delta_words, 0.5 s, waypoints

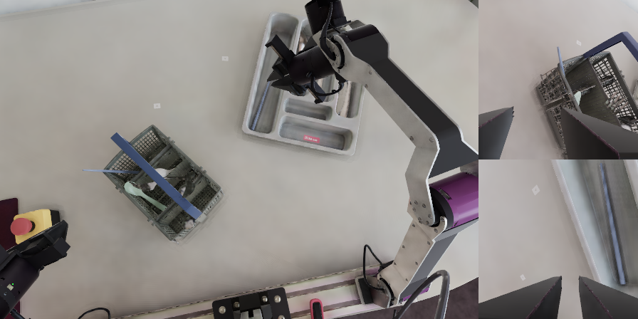R 75 608 347, -52 83 20, 69 55 -47, 14. L -320 544 22, 5 75 66, 88 -35 33, 39. Camera 762, 0 96 26, 100 0 0

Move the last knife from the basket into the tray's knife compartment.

R left 106 up 20 near 170 tipnear 17 cw 9 tipleft 6 open 2 L right 0 open 2
